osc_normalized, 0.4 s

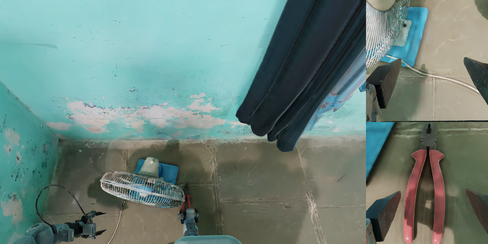R 308 -11 41, 69 1 -73, 3 -100 2, 77. L 220 394 289, 27 -59 -76, -95 -5 -30, 72. Camera 76 58 1525, 48 -3 -88, -2 -100 2

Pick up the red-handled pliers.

[0.003, 0.005, 0.007, 0.001, -0.004, 0.000, -0.55, -0.033, 0.073, -0.242, -0.051, 0.010, 0.024, -0.41]
